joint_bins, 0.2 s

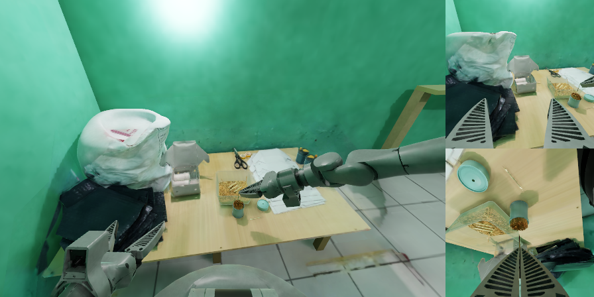R joints 50 -55 -139 -101 -105 -4 -16, 547 -52 136, 32 71 -63, -91 42 0, 0. L joints 127 -3 -9 -163 -5 18 -7, 337 256 231, 93 -1 -37, -1 -100 0, 119. Base. Camera 37 27 678, 84 0 -54, 0 -100 0

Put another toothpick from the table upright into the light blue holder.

125 130 128 131 128 126 128 0 128 128 128 128 128 128 128 253 128 128 128
